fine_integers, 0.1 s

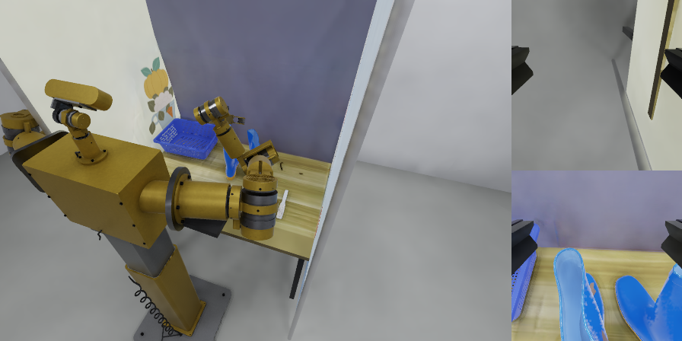R 584 -119 321, 84 7 -54, 7 -100 -2, 91. L 344 487 164, -2 0 -100, 0 -100 0, 91. Camera -390 -581 995, 68 24 -69, 33 -94 0
58364,-11907,32107,-27164,-746,-14771,9100,34428,48660,16428,-31412,-24,367,9100

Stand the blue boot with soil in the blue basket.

57304,-9719,31675,-26951,-1603,-14952,9100,34433,48642,16432,-31416,-21,364,9100
